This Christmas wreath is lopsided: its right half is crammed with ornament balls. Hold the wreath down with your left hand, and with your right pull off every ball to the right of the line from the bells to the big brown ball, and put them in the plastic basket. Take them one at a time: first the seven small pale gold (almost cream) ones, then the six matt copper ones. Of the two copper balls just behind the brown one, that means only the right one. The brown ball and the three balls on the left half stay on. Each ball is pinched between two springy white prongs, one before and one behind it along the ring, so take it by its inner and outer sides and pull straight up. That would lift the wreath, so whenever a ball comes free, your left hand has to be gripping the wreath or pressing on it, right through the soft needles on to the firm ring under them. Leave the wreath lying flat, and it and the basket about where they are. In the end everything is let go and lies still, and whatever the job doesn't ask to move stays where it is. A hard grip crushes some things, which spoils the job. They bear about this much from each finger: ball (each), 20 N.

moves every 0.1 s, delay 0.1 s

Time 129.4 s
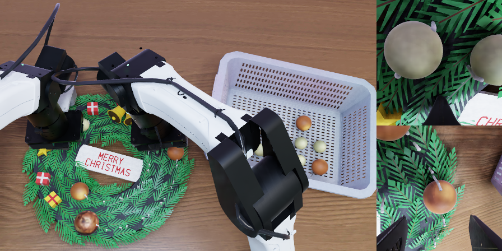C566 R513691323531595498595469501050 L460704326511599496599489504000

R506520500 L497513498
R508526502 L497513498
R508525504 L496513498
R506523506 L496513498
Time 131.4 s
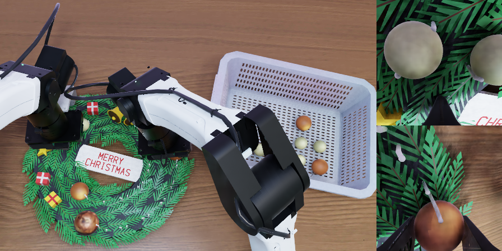C566 R516701322531595499595469501036 L460704326511599496599489504000

R489430501500497501500 L496513498
R502415502501493502500 L497514498
R520408500500489501500 L497513497
R550417493497484499500 L497513497
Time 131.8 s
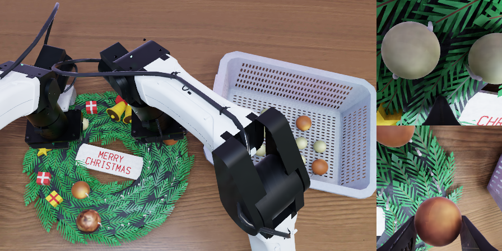C566 R513686326528596501596472504035 L460704326511599497599489504000

R571424494497481499500 L497513497
R586440497498475499500 L497513496
R589453499498470499500 L497513497
R587469501497464499500 L497513497
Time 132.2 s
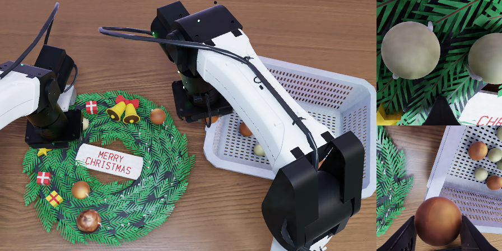C566 R537665329525597504595475521035 L460704326511599497599489504000

R582478507498460500500 L497513497
R579487511499457501500 L497513496
R576491514501455502500 L497513496
R571500516502455504500 L497513497
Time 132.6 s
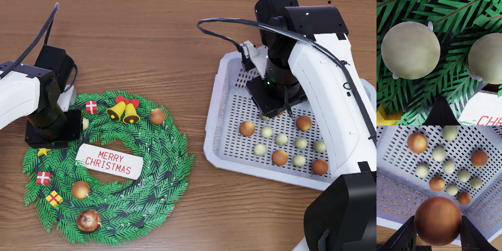C566 R564663333523597505586477545035 L460704326511599497599489504000

R568506519503456504500 L497513497
R560521520503458504500 L497513496
R553536523503461504500 L497513496
R539554522502466504500 L497513496
